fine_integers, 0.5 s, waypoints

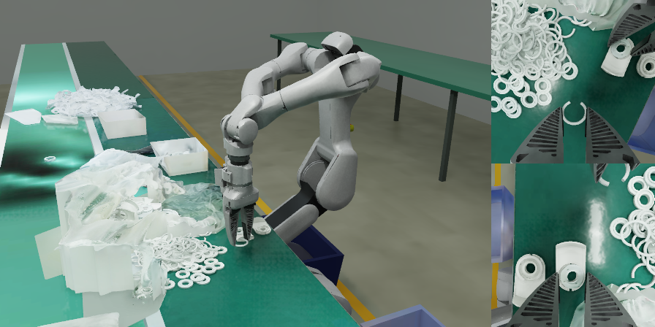R 451 217 21, 1 10 -99, 100 0 1, 48. L 505 380 72, 0 0 -100, -94 -34 0, 42. Camera 968 1682 810, -33 -88 -34, -94 35 0
45083,21719,2078,-21681,-21742,-1188,4754,50475,38026,7161,25734,-17974,-37,4199

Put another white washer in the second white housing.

44911,21196,4109,-21652,-21756,-1079,5644,50456,38029,7218,25747,-17951,-42,3185
